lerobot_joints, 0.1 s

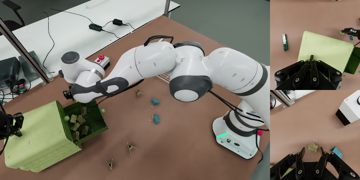R joints 33 64 -3 -57 1 135 48, 710 -74 38, 22 11 -97, -25 -95 -17, 64. L joints -16 24 -18 -92 7 116 -34, 582 196 234, 0 -1 -100, -1 -100 1, 0. Camera 153 3 780, 40 -39 -83, -70 -72 0
{"right_j1.pos": 33.4, "right_j2.pos": 63.8, "right_j3.pos": -2.8, "right_j4.pos": -57.3, "right_j5.pos": 1.3, "right_j6.pos": 135.0, "right_j7.pos": 47.7, "right_grip.pos": 72, "left_j1.pos": -16.2, "left_j2.pos": 24.4, "left_j3.pos": -17.8, "left_j4.pos": -92.4, "left_j5.pos": 7.1, "left_j6.pos": 115.7, "left_j7.pos": -33.8, "left_grip.pos": 0}

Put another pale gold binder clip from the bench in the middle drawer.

{"right_j1.pos": 33.3, "right_j2.pos": 66.7, "right_j3.pos": -2.6, "right_j4.pos": -54.0, "right_j5.pos": 1.4, "right_j6.pos": 134.6, "right_j7.pos": 47.7, "right_grip.pos": 72, "left_j1.pos": -16.1, "left_j2.pos": 25.0, "left_j3.pos": -17.8, "left_j4.pos": -92.8, "left_j5.pos": 7.1, "left_j6.pos": 116.5, "left_j7.pos": -33.8, "left_grip.pos": 0}
